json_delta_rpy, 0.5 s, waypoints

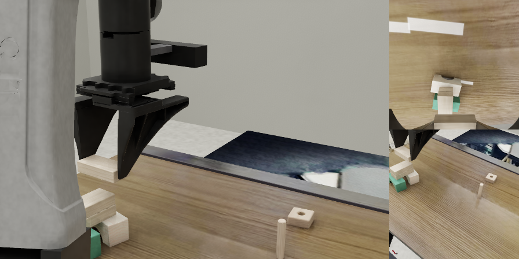R 263 141 104, -3 -1 -100, -12 -99 1, 54. Camera -187 -228 337, 83 46 -32, 48 -87 0

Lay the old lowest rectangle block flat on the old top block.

{"arm": {"position": {"x": -6.9, "y": 16.7, "z": -6.6}, "rotation": {"roll": 0.2, "pitch": -0.7, "yaw": -1.6}, "grip": 0.59}}
